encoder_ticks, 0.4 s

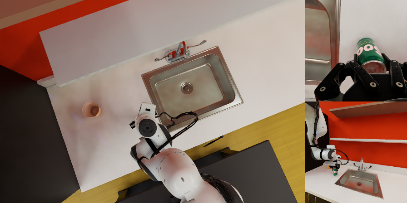R joints 8 18 0 -142 -8 172 4, 517 88 183, 18 3 -98, -16 99 0, 57. Camera 417 75 1414, 13 -5 -99, -36 -93 0
2144,2256,2049,427,1960,4005,2092,57

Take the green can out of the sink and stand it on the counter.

2149,2280,2043,431,1956,4028,2097,16
